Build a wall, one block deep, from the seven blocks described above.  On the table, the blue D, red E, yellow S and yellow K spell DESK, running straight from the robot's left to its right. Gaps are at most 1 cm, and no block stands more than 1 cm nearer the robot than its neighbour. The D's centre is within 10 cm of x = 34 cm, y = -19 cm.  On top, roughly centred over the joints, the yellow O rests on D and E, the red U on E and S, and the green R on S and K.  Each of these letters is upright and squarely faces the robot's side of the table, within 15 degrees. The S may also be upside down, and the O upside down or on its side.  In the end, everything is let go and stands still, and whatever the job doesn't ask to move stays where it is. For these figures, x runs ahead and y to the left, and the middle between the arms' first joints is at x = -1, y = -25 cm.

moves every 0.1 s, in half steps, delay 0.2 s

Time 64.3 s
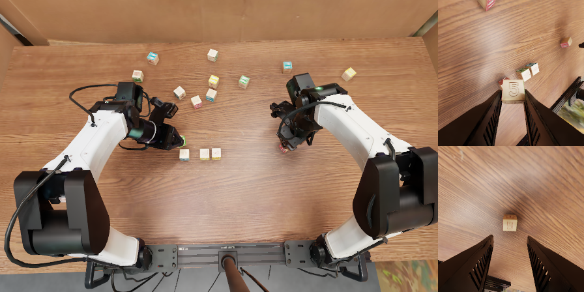C570 R556684317502600501581498558055 L470679314554584508581452466030

R501512494497508502500 L548480490542548479490
R502512496497508502500 L548478490545546480490
R502512496497508502500 L548478490545546480490
R502510496497508502500 L548476487545548480490
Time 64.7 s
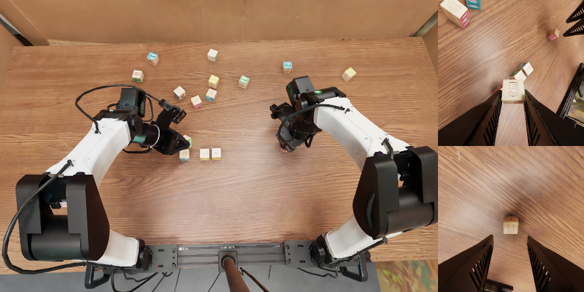C570 R555686316501600501583499556055 L476679313562578511568454442030

R502510496496506501500 L548478487545548480490
R502506496 L548478487545548480490
R500504497 L548478487544548478490
L548480487544548478490
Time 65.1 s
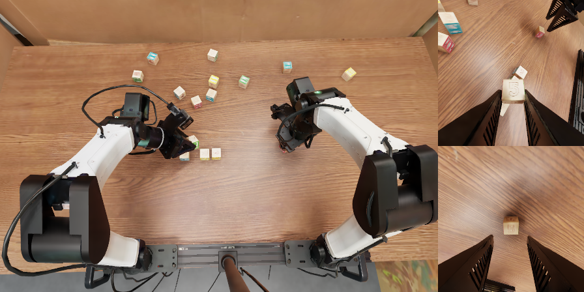C570 R555687316500600500584500554055 L480679313569572513554462425030

L547484486544548478490
L548490483541546478490
L545496482539546479490
L545498482539546479490
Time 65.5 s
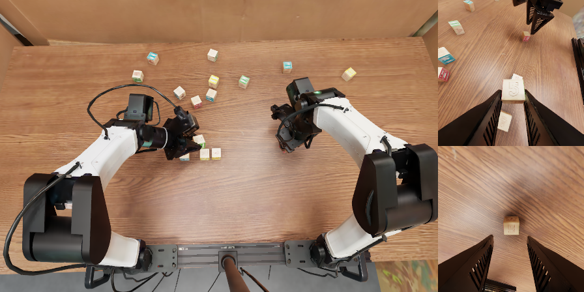C570 R555688316500600500584500553055 L486677312577563512532478408030

L539510485534540481490
L533518487526532484490
L526522484519524485490
L522514485511518488490
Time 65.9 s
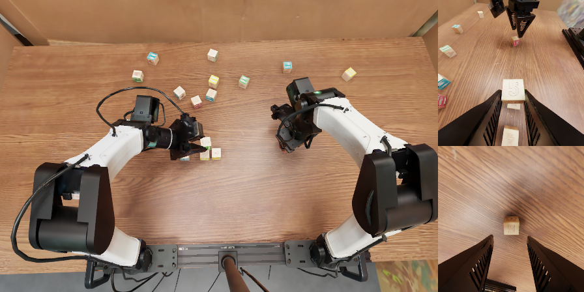C570 R555688316500600500584500553055 L491678312583556507513493401029

L517512486507514489490
L514510489505510491490
L513514490504510492490
L513516487502508493490
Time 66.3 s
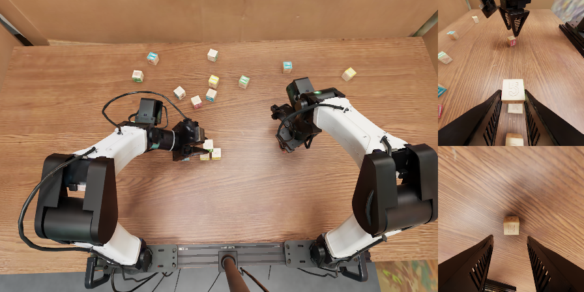C570 R555688316500600500584500553055 L492681311584554505507499400029

L513516490502508493490
L511512488499508493490
L511508488499508493490
L513502490502506493490
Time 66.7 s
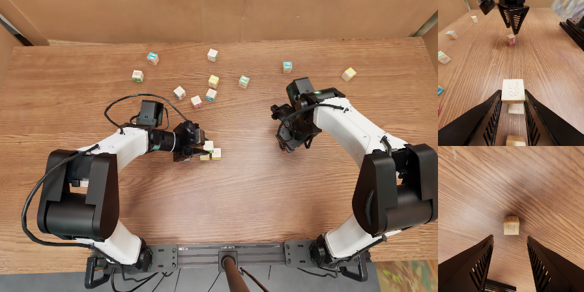C570 R555688316500600500584500553055 L492683311584553505506500400029

L513498490502506493490
L513498490499506493490
L513496490499506493490
L509498493501506494490
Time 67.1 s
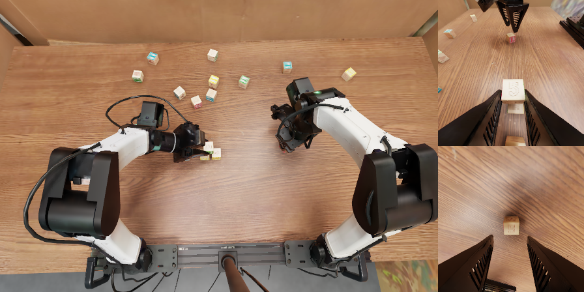C570 R555688316500600500584500553055 L492684311585553505506500400030

L506500495
L503500498
hold
hold
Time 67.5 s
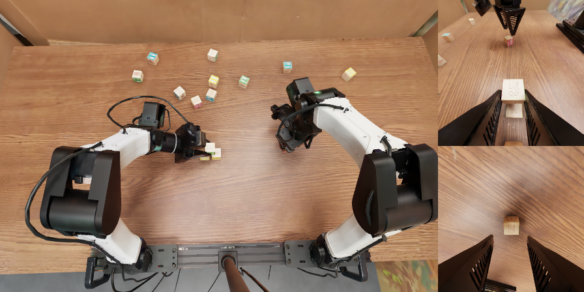C570 R555688316500600500584500553055 L494684310586551503503500400030

hold
hold
hold
hold
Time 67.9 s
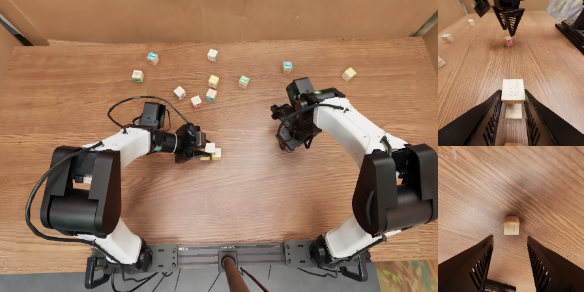C570 R555688316500600500584500553055 L494684310586551503503500400030

hold
R499514506501492502500 L501510502
R497528510501484502500 L501522502
R498540507501484502500 L501526502
R498542501498488501500 L500528497
R499534498498492501500 L499522496
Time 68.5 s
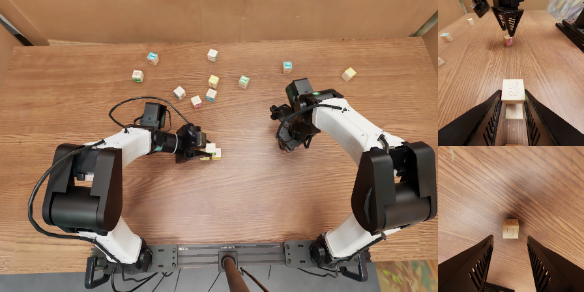C570 R555690317500600500583500556055 L494686310586551502503500400030

R498526501 L499518496
R498518501 L499512496
R498514504 L499508496
R498508504 L499506496500498503527
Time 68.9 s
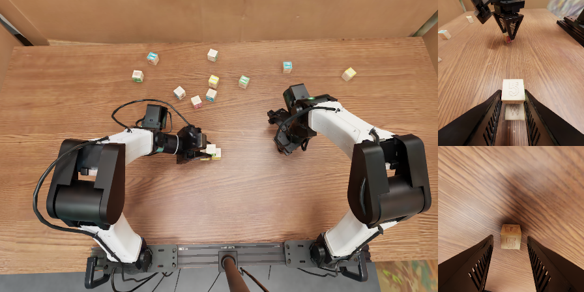C570 R555696316500600499582500558055 L494688310586551502503500400030

R498506504 L499506496500498503527
R498502504 L499506496500498503516
R500502503 L497504500
R498502504
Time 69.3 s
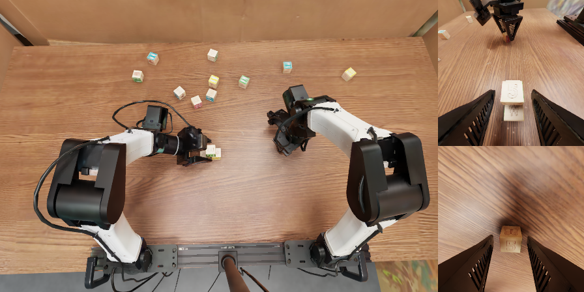C570 R555697316500600499581500558055 L494689310586550502502500400055

R498502504
hold
hold
hold
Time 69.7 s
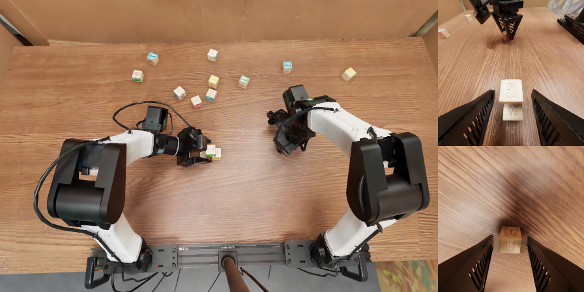C570 R555697316500600500581500559055 L494690309586551502503500400055

hold
R500500500500500500464 L501468507504500499500
R500500500500500500464 L502438512506500498500
R500500500500500500484 L502410522510500497500
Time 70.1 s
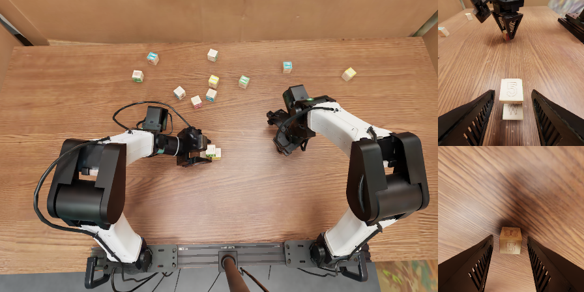C570 R555697317499600500580501559046 L494690309586552503503500400055

R500500500500500500491 L504416530515500496500
R500500500500500500491 L504440530515500496500
R500500500500500500491 L504468518508500497500
L502478512
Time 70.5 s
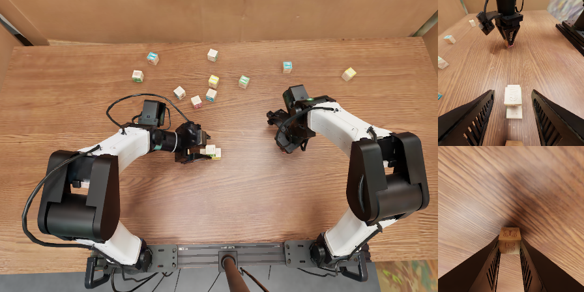C570 R555697317499600500580501559030 L494682310586552503503501400055

L502478512
R498470507503500500490 L498468517504498499500
R497442512506500501490 L495458522504496499500
R496414524511500501490 L490450529504494499500
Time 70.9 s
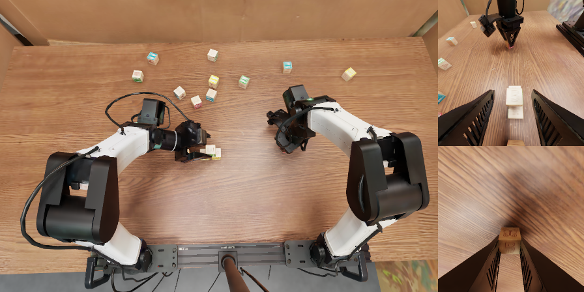C570 R555697317499600500580501559030 L494680311586552504504501400055

R491414537518500504490 L491458525504494499500
R491428537521500504490 L471468544504484502500
R496450527515500503490 L452474561499472506500
R497464515510500503490 L450476560499472506500
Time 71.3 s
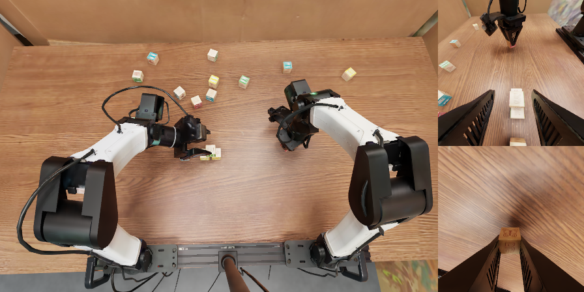C570 R555691317500600499580501559030 L494676312586552505505501400055

R497466515508500501490 L447482565498468507500
R495466517508500501490 L443486570496464508500
R496466518511500501490 L443486570498466507500
R488452517511498501490 L440490573495464507500
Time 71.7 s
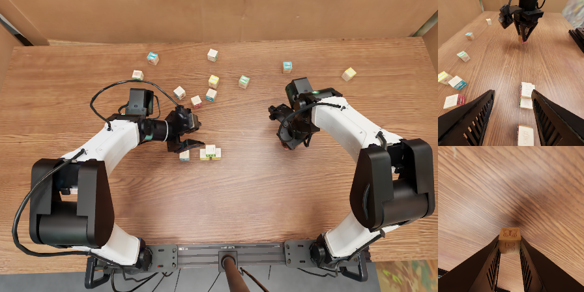C570 R555690317499600500580501559030 L487675320583554515519499402055

R483440508506496501490 L436498574493462508500
R482446506506494501490 L441502570493466508500
R456460502503484500490 L439510568491464507500
R431470493502474499490 L438514570488462507500
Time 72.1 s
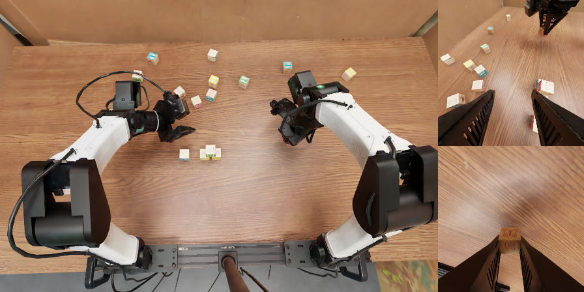C570 R555682319499600503580499559030 L479672330577557529536499407055

R423476492502472499490 L437512568488464507500
R421482491499470498490 L434512568489464509500
R420486489499470498490 L434512568491464507500
R413492490498466497490 L432512569491462507500
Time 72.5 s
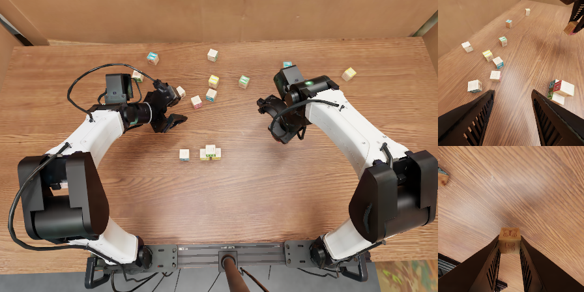C570 R545676318498600504572499569029 L471673338570561538551496414055

R441506490495476497490 L449512551492472506500
R443514489493476495490 L447512552492472506500
R435512485493474495490 L444512558493470508500
R418508486495468494490 L434512568492464509500
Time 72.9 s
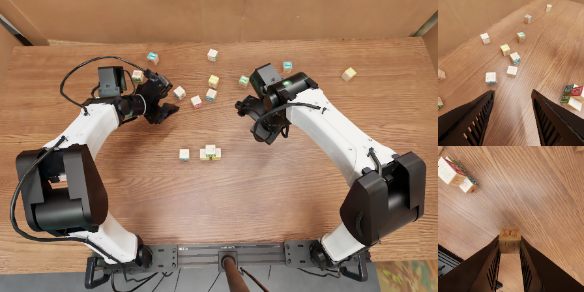C570 R532672317497600505561498579030 L464674346561565545563494423055

R439510490495476494490 L446512551495472507500
R441512490495476494490 L444508555495470507500
R436512490495472494490 L439506561495468507500
R420508489495468494490 L429502574495464509500
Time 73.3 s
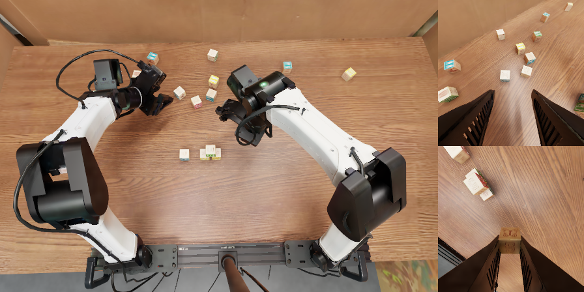C570 R521670315496600504549498587030 L458674353553568551573494432055

R440512489495474494490 L441506554495472507500
R440516489495474494490 L440504553495470507500
R434518488495472494490 L435502559495468507500
R420518489495468494490 L428496573496462508500
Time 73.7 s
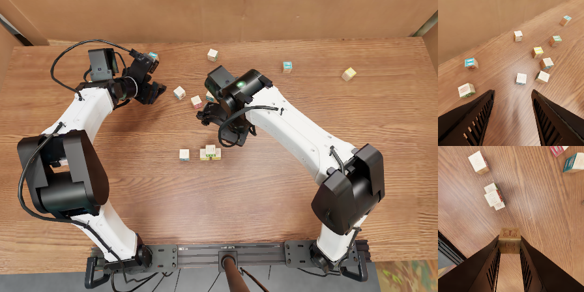C570 R510668314497600503536498593030 L452673362544569557581496442055

R409520482497464492490 L422494575496460508500
R409522482497462492490 L419494575496458508500
R414522484497462492490 L418496573496458508500
R420540487497466492490 L413506571493456508500
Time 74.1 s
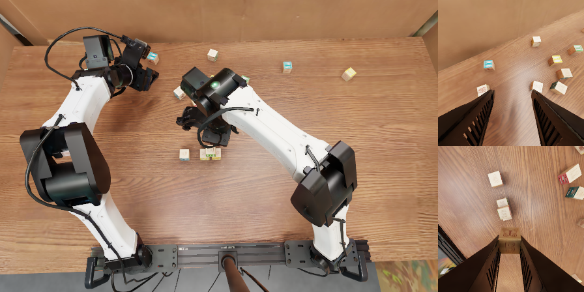C570 R497667312497600502520498598030 L444670373533570563589499454055

R424556488497468492490 L409516569489452509500
R447560488495474491490 L421522555489460506500
R470578491495482491490 L433546535489466506500
R487584493497490492490 L445562521488472504500
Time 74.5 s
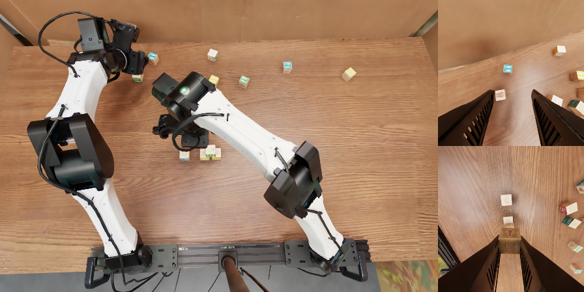C570 R484669311497600502503498600030 L435668384519573566596500472055

R497590492497494492490 L453572514488476504500
R508584484493496488490 L457560511491482505500
R508566484493496488490 L465550505492486503500
R506554485495496491490 L470540504495490504500
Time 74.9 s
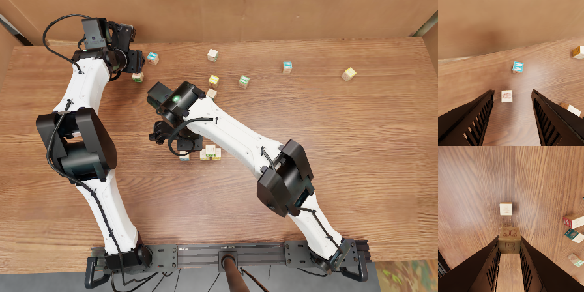C570 R480677311496600502498498600030 L431676386512577563598500482055

R504556486495496491490 L473540501495492504500
R508554484494498489490 L475546497494494502500
R506546485495498491490 L475554494492494503500
R506548485495498491490 L475558491491494502500
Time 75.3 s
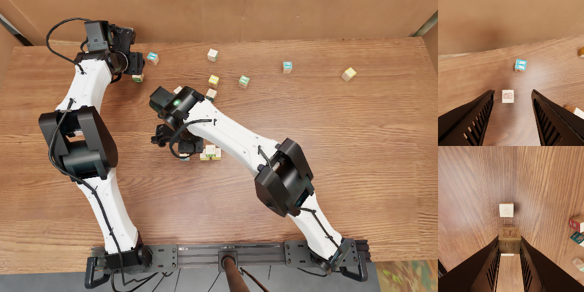C570 R480681311496600502498498600030 L430678387510577563599500485055

R506548485494498489490 L477562487490494503500
R507546487495498491490 L479564486488494502500
R504546486495498491490 L477560487488494502500
R506544485494498489490 L477554490490494503500
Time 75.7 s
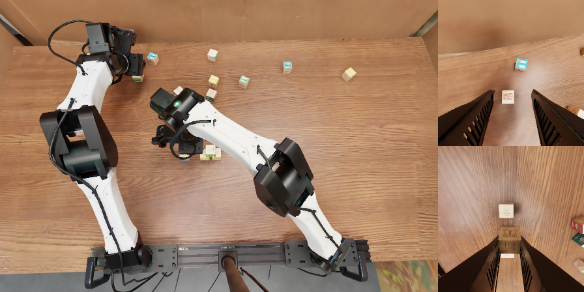C570 R480682311496600502498498600030 L430680387510577563599500485055

R506540485494498489490 L477548490491494502500
R507540487495498491490 L477544490492494503500
R506540485495498491490 L477542490492494503500
R506540485494498489490 L477540490492494503500
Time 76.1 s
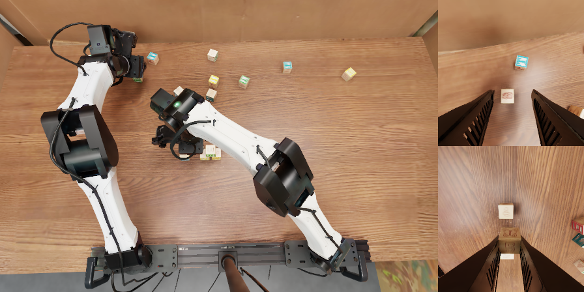C570 R480683311496600502498498600030 L430682386510578562599499485055

R506536488495498491490 L477538493492494503500
R507528492497498492490 L479536493494496502500
R506512498 L488526494
L495510497
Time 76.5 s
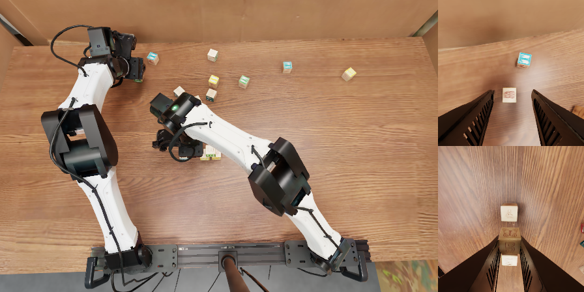C570 R481687309499600499497501600030 L428685386508579560599500486055

hold
L502496503
L501496502
L502496503
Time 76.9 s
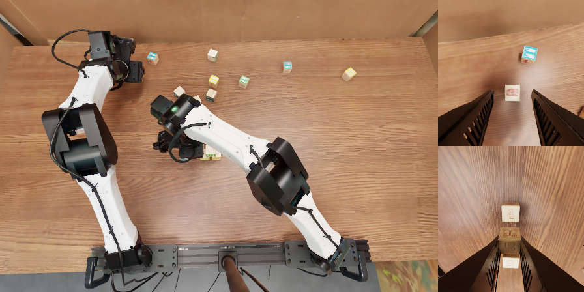C570 R481688309500600499497501600030 L427688385507580559599500488055

L501496502
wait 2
L501496502
L501496502
hold
R496502501502500503490 L501512502
R493504501502500506490 L500526503
R496504498 L500540500
R501500494 L502556493
R499494496 L501558489493500498500
R499494498 L503548490
